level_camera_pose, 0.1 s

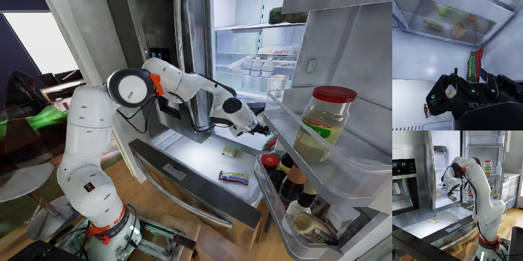R 294 519 675, 54 74 40, 77 -24 -59, 68. Camera 863, -5 57 82, 100 9 0
R573630419554574540577476441068

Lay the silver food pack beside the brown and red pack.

R556634415543583536588469464068
